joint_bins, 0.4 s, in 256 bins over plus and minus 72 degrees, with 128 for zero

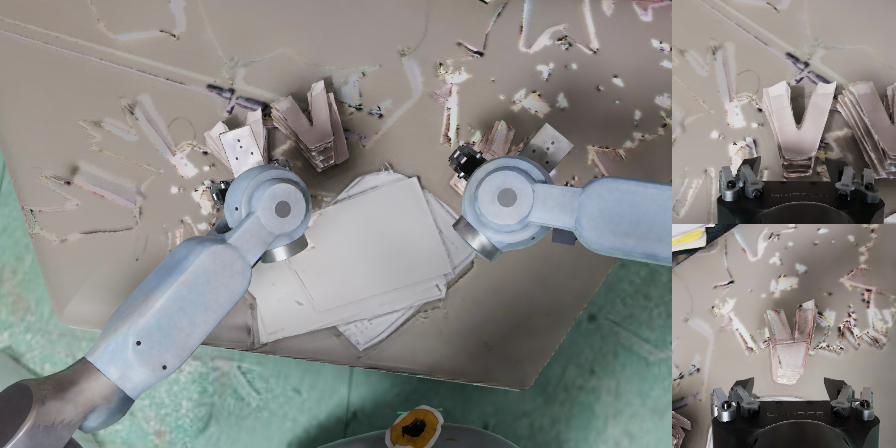R joints 11 42 -65 109 144 33 74, 471 -208 145, 35 -17 -92, -77 -61 -18, 76. L joints 15 -63 36 -85 -108 23 -72, 567 111 66, 44 8 -90, 17 -99 -1, 71. Camera 172 63 1208, 25 -5 -97, -20 -98 0

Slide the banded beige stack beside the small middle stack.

125 129 127 123 127 126 123 186 125 145 128 94 118 126 114 177
